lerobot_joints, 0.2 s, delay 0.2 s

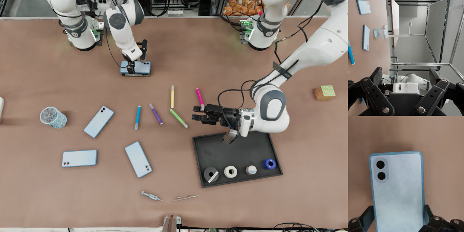R joints -53 -18 121 -157 48 160 -64, 199 -213 33, -1 0 -100, 100 -4 -1, 77. L joints 24 46 -51 -103 -72 123 46, 569 91 288, -13 -99 0, 0 0 100, 84. Camera 861 30 1063, -34 -1 -94, -1 100 -1
{"right_j1.pos": -53.2, "right_j2.pos": -17.7, "right_j3.pos": 120.7, "right_j4.pos": -157.1, "right_j5.pos": 48.3, "right_j6.pos": 159.5, "right_j7.pos": -64.0, "right_grip.pos": 91, "left_j1.pos": 23.7, "left_j2.pos": 45.9, "left_j3.pos": -50.9, "left_j4.pos": -103.4, "left_j5.pos": -72.1, "left_j6.pos": 122.6, "left_j7.pos": 45.8, "left_grip.pos": 99}

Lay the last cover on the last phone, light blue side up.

{"right_j1.pos": -56.0, "right_j2.pos": -19.2, "right_j3.pos": 122.9, "right_j4.pos": -155.8, "right_j5.pos": 50.0, "right_j6.pos": 158.1, "right_j7.pos": -65.9, "right_grip.pos": 60, "left_j1.pos": 23.7, "left_j2.pos": 45.9, "left_j3.pos": -50.9, "left_j4.pos": -103.4, "left_j5.pos": -72.1, "left_j6.pos": 122.6, "left_j7.pos": 45.8, "left_grip.pos": 100}
